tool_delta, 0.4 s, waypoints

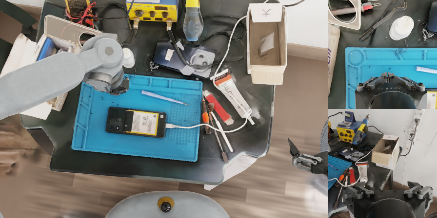R 351 982 157, -22 61 76, 96 -2 29, 102. L -138 1139 295, 0 100 0, 100 0 -9, 3. Camera 1152, 0 98 21, 100 0 0

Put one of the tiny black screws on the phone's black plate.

L500500487500500500498
